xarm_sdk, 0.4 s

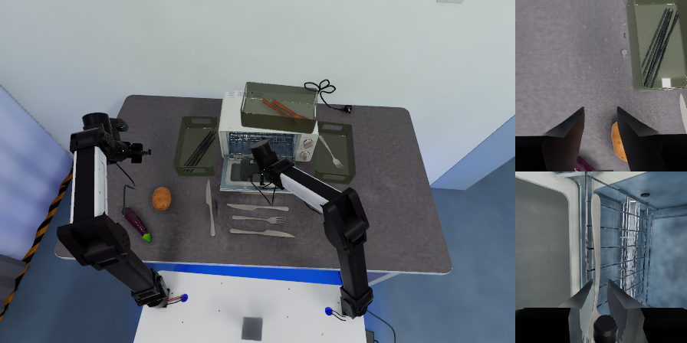R 483 9 104, 71 22 -67, 69 0 72, 14. L 398 418 205, 47 -1 -88, 0 -100 0, 34. Camera -90 8 939, 52 0 -85, 4 -100 2
right.set_servo_cartesian([482.9, 9.4, 103.6, 132.8, -9.0, 99.3])
right.set_gripper_position(135)
left.set_servo_cartesian([397.6, 418.3, 204.8, 179.7, -28.2, -0.1])
left.set_gripper_position(334)

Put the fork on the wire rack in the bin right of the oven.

right.set_servo_cartesian([492.6, 10.3, 94.1, 132.9, -9.5, 99.8])
right.set_gripper_position(131)
left.set_servo_cartesian([397.5, 418.4, 204.8, 179.7, -28.2, -0.2])
left.set_gripper_position(343)
